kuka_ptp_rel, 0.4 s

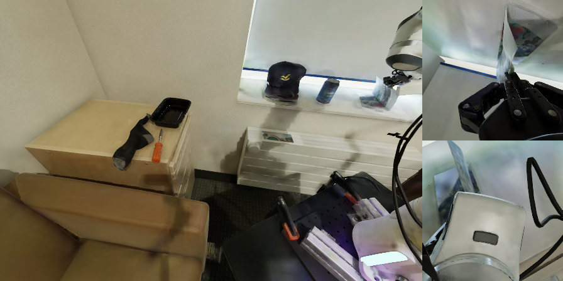R joints -44 55 -13 -77 98 176 -113, 742 431 174, 62 42 -66, -73 61 -30, 9. Camera -414 72 489, 33 66 -67, 91 -41 4

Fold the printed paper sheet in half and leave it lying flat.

PTP_REL {A1 2.57, A2 1.94, A3 -0.93, A4 1.59, A5 9.56, A6 1.35, A7 -7.70}
GRIP(0.1)
